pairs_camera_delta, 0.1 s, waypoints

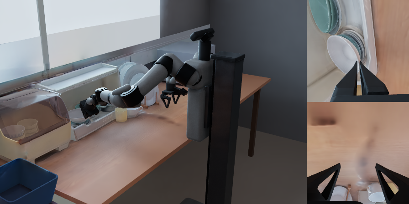R 109 12 2190, 3 95 31, -59 27 -76, 89. L -371 81 1982, -35 63 69, 60 72 -35, 5. Base. Camera 858, 0 -94 -34

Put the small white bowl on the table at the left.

L: position x=+8 y=-12 z=-11 rotation rx=+0.3 ry=-0.5 rz=+0.6 grip=-5 | base forward=+0 left=+0 turn_left=+0.0
